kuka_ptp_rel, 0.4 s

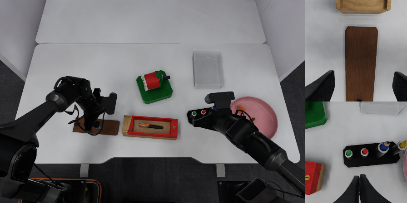R joints 35 67 -39 -23 42 42, 249 -206 183, 50 6 -86, 10 -100 -1, 0. L joints -15 97 -59 -7 59 81, 269 199 115, -6 -8 -99, -100 8 5, 68. Camera -4 -4 876, 41 0 -91, 0 -100 0

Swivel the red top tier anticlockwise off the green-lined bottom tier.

R: PTP_REL {A1 -0.59, A2 -0.33, A3 -0.29, A4 0.23, A5 0.66, A6 -0.49}
L: PTP_REL {A1 -7.61, A2 3.80, A3 -5.91, A4 -3.32, A5 1.86, A6 -6.13}
L: GRIP(80.5)
